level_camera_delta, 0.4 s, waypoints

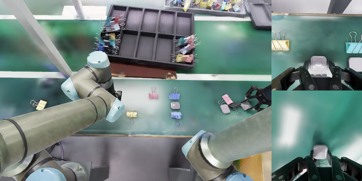R 576 756 270, -32 94 -11, 34 0 -94, 40. L -139 759 285, 0 98 -18, -100 0 1, 60. Camera 777, 0 90 43, 100 0 0

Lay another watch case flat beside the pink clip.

R507442496500500500460 L500456506500500500501
